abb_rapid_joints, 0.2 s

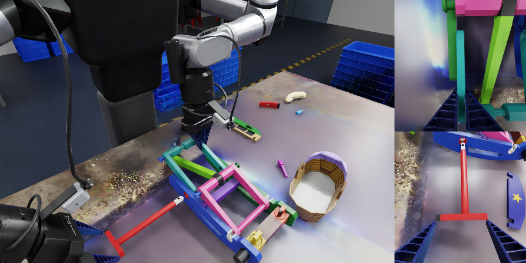R joints -49 -72 62 -61 -140 64 151, 400 -302 57, 10 70 -71, 98 3 17, 87. L joints -81 41 -76 -114 67 85 -8, 315 38 85, 20 0 -98, 4 -100 1, 12. Camera 720 -321 550, -61 51 -60, 64 77 0
T_ROB_R: MoveAbsJ [-49.4,-71.9,62.4,-61.4,-139.6,64.1,151.1], vmax, fine, tool0;
T_ROB_R: g_MoveTo 87.2;
T_ROB_L: MoveAbsJ [-81.4,40.5,-76.3,-114.5,66.9,84.5,-7.6], vmax, fine, tool0;
T_ROB_L: g_MoveTo 12.0;

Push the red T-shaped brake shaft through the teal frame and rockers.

T_ROB_R: g_MoveTo 46.3;
T_ROB_L: MoveAbsJ [-81.0,40.1,-76.7,-114.1,66.4,84.2,-7.5], vmax, fine, tool0;
T_ROB_L: g_MoveTo 0.0;
